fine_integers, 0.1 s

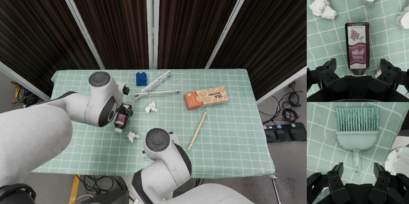R 286 -18 91, -1 0 -100, -95 -31 1, 60. L 472 170 98, -1 -1 -100, -25 -97 1, 85. Camera 200 -11 881, 40 2 -92, 4 -100 0
28636,-1790,9117,25409,-18411,-83,6001,47174,16999,9824,31098,-3886,-73,8490

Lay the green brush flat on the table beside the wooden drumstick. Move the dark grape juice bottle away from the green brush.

28592,-1171,8543,25479,-18312,-75,6000,47577,16915,9213,31215,-3473,-88,8490
